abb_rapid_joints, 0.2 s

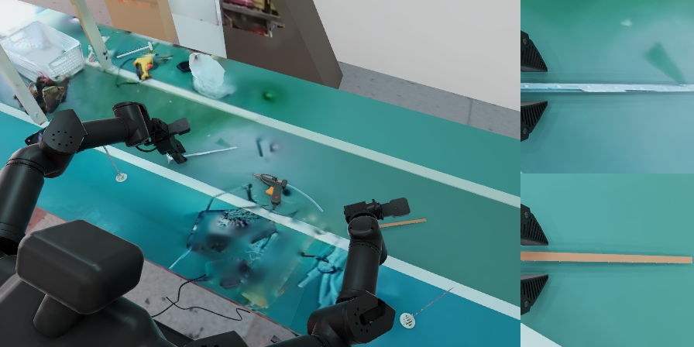R joints -55 -40 49 -51 -123 18 -54, 648 -430 17, 42 -15 -90, -79 -55 -27, 32. L joints 84 149 49 -51 72 29 -25, 662 320 19, 38 -4 -92, -73 -62 -28, 32. Camera 10 -326 1036, 55 25 -80, 42 -91 0
T_ROB_R: MoveAbsJ [-55.2,-40.4,49.4,-51.0,-122.6,17.7,-53.8], vmax, fine, tool0;
T_ROB_R: g_MoveTo 31.6;
T_ROB_L: MoveAbsJ [84.4,149.1,48.6,-50.6,71.9,29.2,-25.4], vmax, fine, tool0;
T_ROB_L: g_MoveTo 31.7;

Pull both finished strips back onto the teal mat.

T_ROB_R: MoveAbsJ [-55.2,-40.3,49.1,-51.3,-122.7,17.9,-54.0], vmax, fine, tool0;
T_ROB_R: g_MoveTo 32.1;
T_ROB_L: g_MoveTo 32.4;
